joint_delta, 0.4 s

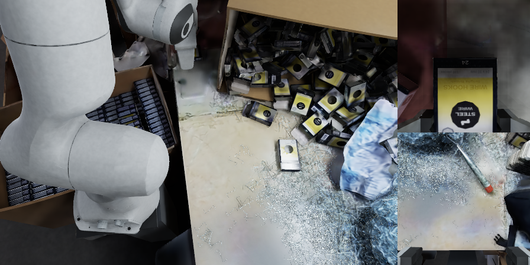R joints -1 -37 0 -160 -1 120 44, 322 -186 292, -4 -1 -100, 1 -100 1, 78. L joints 73 29 -5 -136 10 165 105, 190 632 17, -1 0 -100, -1 -100 0, 53. Camera 153 12 749, 6 41 -91, 99 -14 0

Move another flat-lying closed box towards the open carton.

L526418470467474461522498
